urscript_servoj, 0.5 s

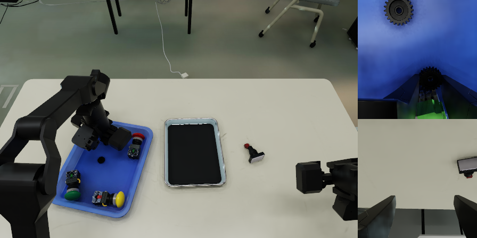R joints -26 70 47 -33 -19 155, 301 -337 129, 62 5 -78, -8 100 0, 55. L joints -2 132 106 -65 0 -152, 442 234 15, -1 1 -100, 50 87 0, 17. Camera 69 7 649, 58 0 -81, 0 -100 0
servoj([-0.4614, 1.2141, 0.8203, -0.5782, -0.3281, 2.6998]) # right
rq_move(93) # right
servoj([-0.0367, 2.3011, 1.8537, -1.1320, -0.0057, -2.6556]) # left
rq_move(206) # left

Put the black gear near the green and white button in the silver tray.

rq_move(88) # right
servoj([-0.0497, 2.2598, 1.9893, -1.2954, -0.0075, -2.6508]) # left
rq_move(255) # left
